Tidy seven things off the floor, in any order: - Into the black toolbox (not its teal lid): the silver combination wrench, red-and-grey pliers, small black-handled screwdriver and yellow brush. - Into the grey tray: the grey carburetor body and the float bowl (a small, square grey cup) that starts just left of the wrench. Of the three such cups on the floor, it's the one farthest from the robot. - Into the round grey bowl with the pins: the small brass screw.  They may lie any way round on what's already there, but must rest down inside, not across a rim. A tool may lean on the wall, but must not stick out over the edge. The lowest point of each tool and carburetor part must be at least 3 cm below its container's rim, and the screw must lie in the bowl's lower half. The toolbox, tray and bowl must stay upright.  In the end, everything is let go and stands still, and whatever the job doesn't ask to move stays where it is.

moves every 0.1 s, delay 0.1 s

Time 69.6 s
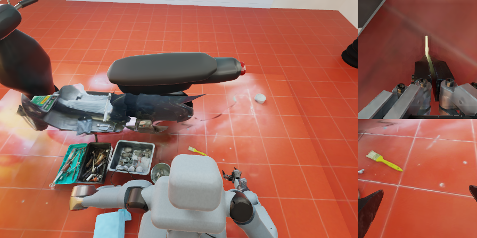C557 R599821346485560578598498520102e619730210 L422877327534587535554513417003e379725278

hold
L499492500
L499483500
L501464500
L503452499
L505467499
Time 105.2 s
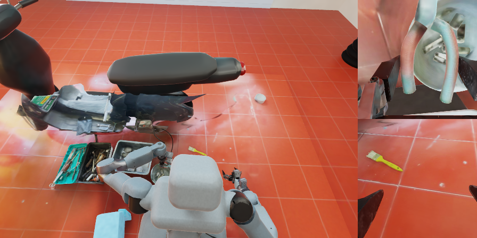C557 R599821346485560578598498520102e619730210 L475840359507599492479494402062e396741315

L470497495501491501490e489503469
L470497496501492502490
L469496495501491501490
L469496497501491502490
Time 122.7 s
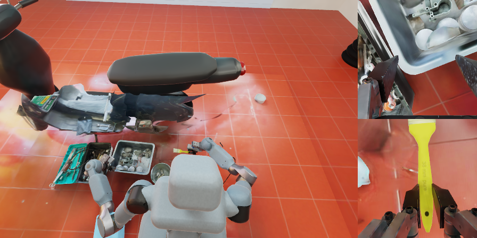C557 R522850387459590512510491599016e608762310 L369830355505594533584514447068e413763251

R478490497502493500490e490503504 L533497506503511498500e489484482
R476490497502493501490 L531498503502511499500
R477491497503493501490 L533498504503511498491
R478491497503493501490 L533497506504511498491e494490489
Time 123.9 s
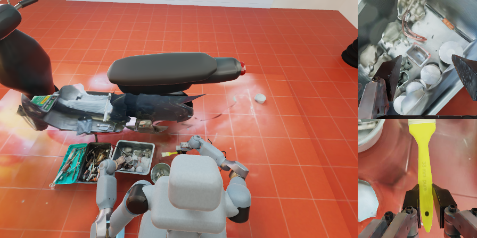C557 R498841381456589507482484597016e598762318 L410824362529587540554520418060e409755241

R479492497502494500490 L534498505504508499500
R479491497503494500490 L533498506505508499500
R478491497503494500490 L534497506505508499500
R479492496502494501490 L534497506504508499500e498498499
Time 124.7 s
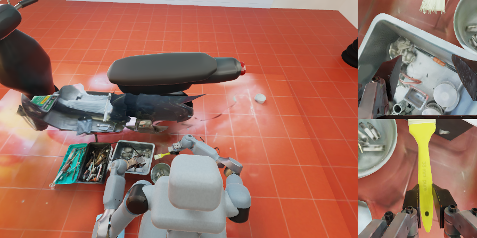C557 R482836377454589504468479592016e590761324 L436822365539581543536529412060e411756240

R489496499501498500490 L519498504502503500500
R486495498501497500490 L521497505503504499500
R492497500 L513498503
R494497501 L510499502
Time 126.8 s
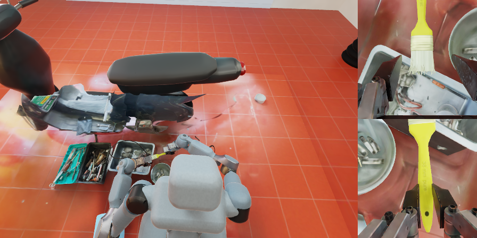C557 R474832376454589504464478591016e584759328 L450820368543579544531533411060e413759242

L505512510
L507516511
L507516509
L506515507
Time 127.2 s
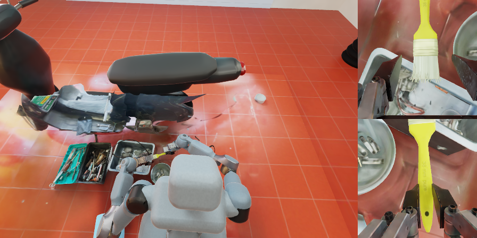C557 R474832376454589504464478591016e584759328 L453824371543579544531533411060e413761245

L504510504
L503508503
L503507503
L503507503
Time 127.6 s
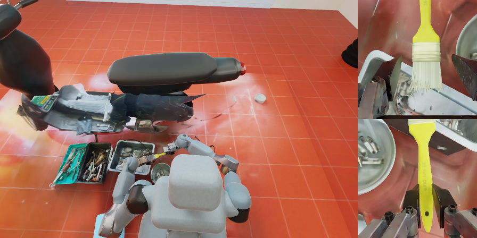C557 R474832376454589504464478591016e584759328 L454828373543579544531533411060e415763248

L503507503
L503506503
L503506502501500500483
L502506502501500500483
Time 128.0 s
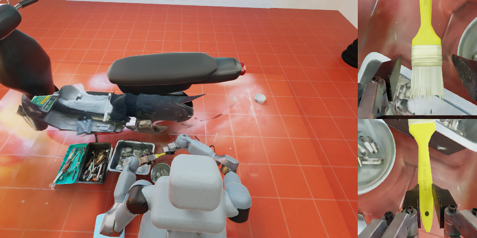C557 R474832376454589504464478591016e584759328 L455830374543579544531534411058e415764249

L501505500500500499460
L500502500499500499460
L500500500499500500464
L501500500500500500465
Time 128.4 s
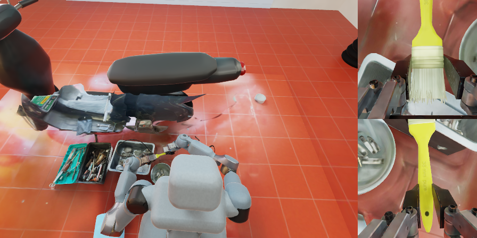C557 R474833376454589504464478591016e584759328 L456831375543579545531534411036e416764249

L500500500500500500465
L500500499500500500465
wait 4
R500500500500499500521
R500500500500500500521
R500500500500500500518
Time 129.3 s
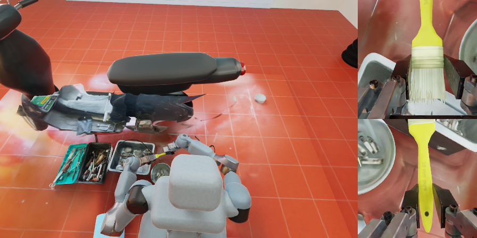C557 R473832376454589504464477591024e584759328 L456831375543579545531534411036e416764249

R500500499500500500506
R500500499
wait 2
R506493500
R512484500
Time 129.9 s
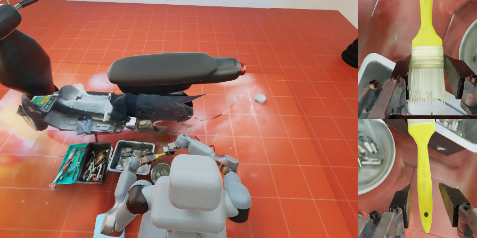C557 R474832376454589504464477590036e585759328 L456831375543579545531534411036e416764249

R521480501 L493501499
R525479502 L485501499
R529483501 L476501497499499500490
R529485501 L472501497499497500490
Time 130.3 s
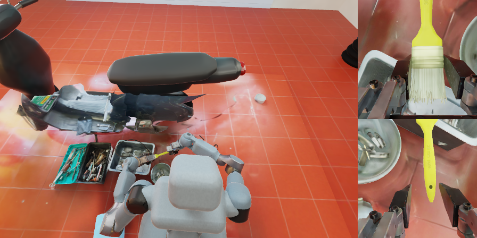C557 R482826375454589503464478591036e593757327 L453831375543578545531534411036e415764249

R530488501 L469501496498495501490
R530489500 L468501496497494501490
R531491500 L467501497497493501490
R531492499 L466501496497493501490
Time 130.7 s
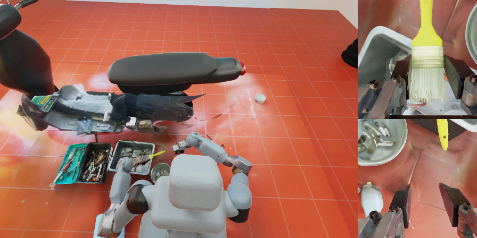C557 R494821375454589504464477591036e603754324 L441831374540580545536531412036e413762248

R531494499 L466501495497492500490
R531495499 L465501496497492501490
R518497499 L466501496496491501490e492493499
R506499500 L466500496497491501490e492493499
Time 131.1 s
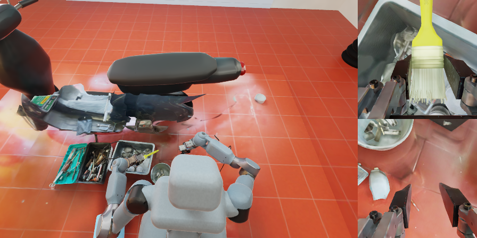C557 R506819374454589504464477591036e612751320 L428832373535582546546528415036e412760247

L466501496497491501490
L466501495497490500490
L466500496497490500490
L466500496497489501490
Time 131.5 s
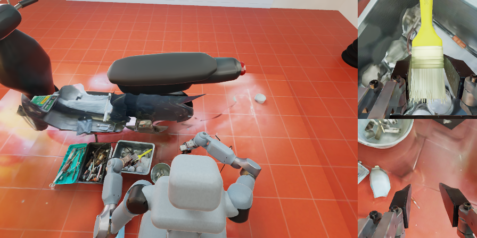C557 R506819374454589504464477591036e613751319 L415832372528584546556525421036e410759246

L466500496497489501490
L467500497498489501490
L466501496498489501490
L466500497498489501490
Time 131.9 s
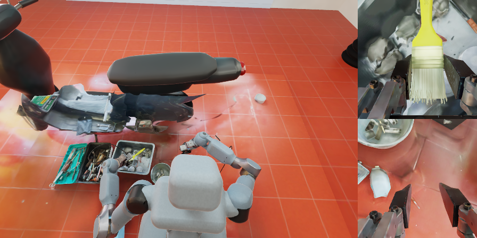C557 R506819374454589504464477591036e613751319 L402833371520586547567523429036e410759246

L466500497499488500490
L467499498499488500490
L467499498499488501490e498500502
L467499498500488501490
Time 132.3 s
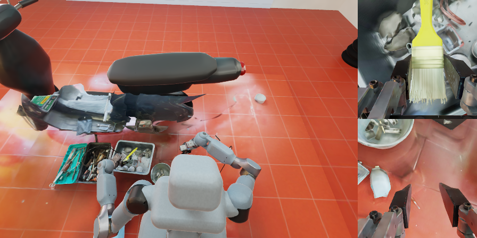C557 R506819374454589504464477591036e613751319 L388833370512587547578522441036e410759247

L466499497500488501490
L466499497500488501490
L467499498500488501490
L467499498500488500490
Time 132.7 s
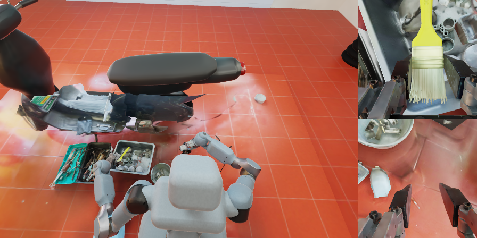C557 R506819374454589504464477591036e613751319 L375833369503588548586523454036e410760248

L467500498501488500490
L466500497501488501490
L467500497501488501490
L468500497501488501490e507510512
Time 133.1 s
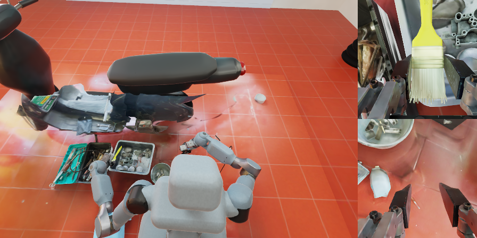C557 R506819374454589504464477591036e613751319 L361833368494587548592524469036e411761251

L468501498502488500490e508511514
L469502500503489500490
L466503500502489501490
L468505499502489500490
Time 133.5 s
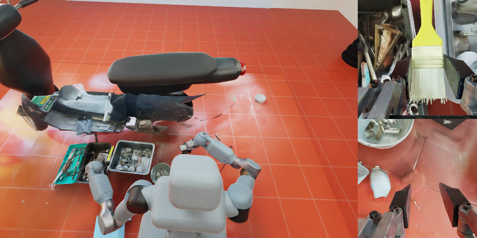C557 R506819374454589504464477591036e613751319 L348834367485586549595525484036e413765255

L468507501502489500490
L467508502502489501490
L469511504503490501490e504509525
L470513504503490500490e504509527
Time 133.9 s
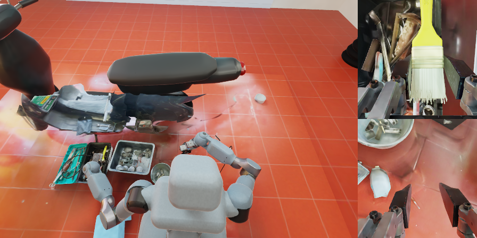C557 R506819374454589504464477591036e613751319 L335837367477585548596527498036e413767262

L474516506503490499490
L474517508503491500490
L476519509502492501490
L478521510502492500490
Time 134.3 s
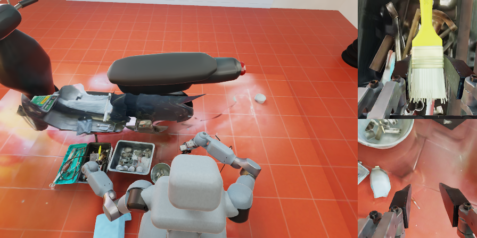C557 R506819374454589504464477591036e613751319 L324843370471582548595527512036e415769272

L483521511502493500490
L487519510502494500490
L491516508502496499490
L494509505
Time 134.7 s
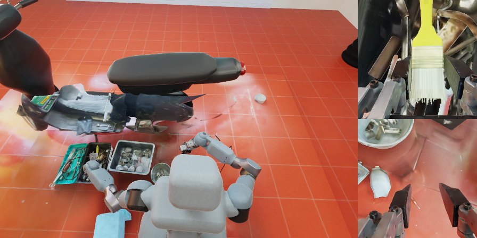C557 R506819374454589504464477591036e613751319 L317851373466581548594527521036e414769282

L495507504500498500490
L495507506e501499514
L496507506501499500490
L497505505
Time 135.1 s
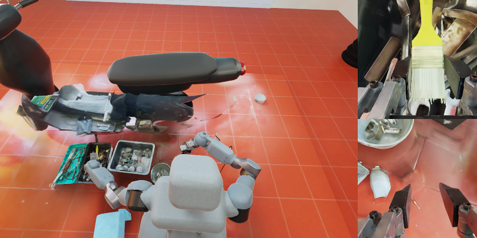C557 R506819374454589504464477591036e613751319 L315854375465581547593528522036e414768287

L496506503
L495505504501498500490
L496505505
L498504504
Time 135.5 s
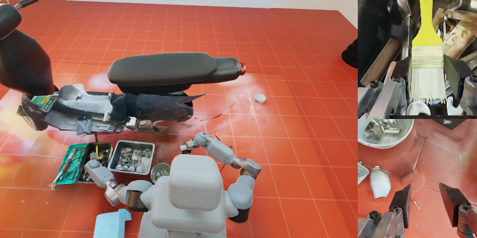C557 R506819374454589504464477591036e613751319 L314857376464580548593527524036e413767290

L498500502
L498498501
L498498501
L498499501
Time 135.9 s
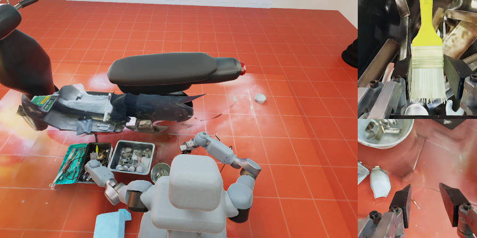C557 R506819374454589504464477591036e613751319 L314858376464580548593526525036e413767292

L499499501
hold
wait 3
L500500500500500500514
L500500500500500500513
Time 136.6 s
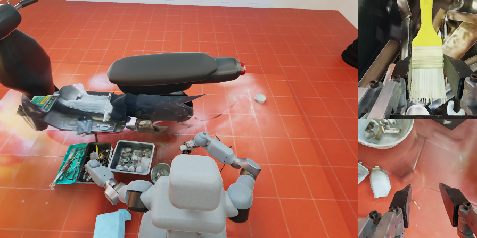C557 R506819374454589504464477591036e613751319 L314857377464580548593527525036e413767292

L500500500500500500512
hold
hold
hold
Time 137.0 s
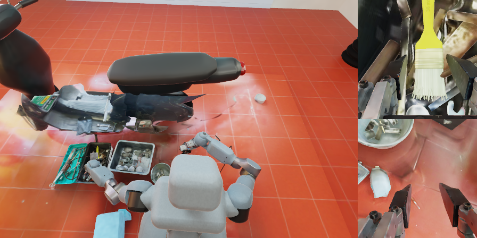C557 R506819374454589504464477591036e613751319 L314857377464580548593527525048e413767292

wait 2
L503491497
L507483493
L508470490
L507462490
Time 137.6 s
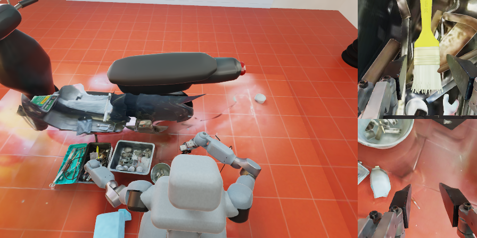C557 R506819374454589504464477591036e613751319 L316853375465581547593526525048e414769288

L503452494
L500448498
L499467500
L498487500
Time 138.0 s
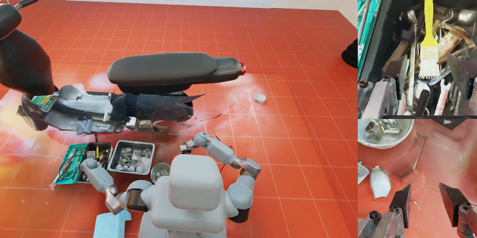C557 R506819374454589504464477591036e613751319 L317836373464580548593526525048e416770279

L501501498
L501503498
L501502498
L501501499
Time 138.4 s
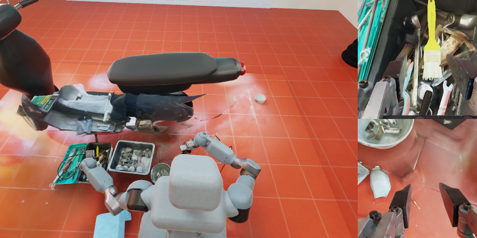C557 R506819374454589504464477591036e613751319 L317835373464580548593527525048e416770278

hold
hold
hold
hold
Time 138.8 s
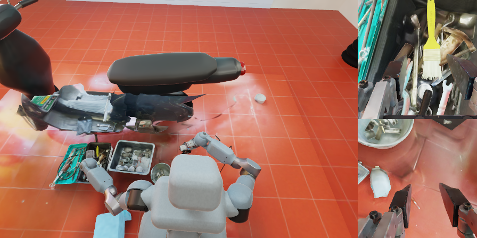C557 R506819374454589504464477591036e613751319 L317835373464580548593527525048e416770278

hold
hold
hold
hold
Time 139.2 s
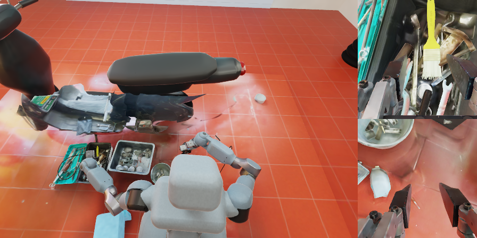C557 R506819374454589504464477591036e613751319 L317835373464580548593527525048e416770278

hold
hold
hold
hold
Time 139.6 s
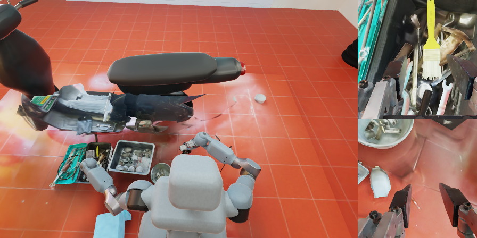C557 R506819374454589504464477591036e613751319 L317835373464580548593527525048e416770278

done
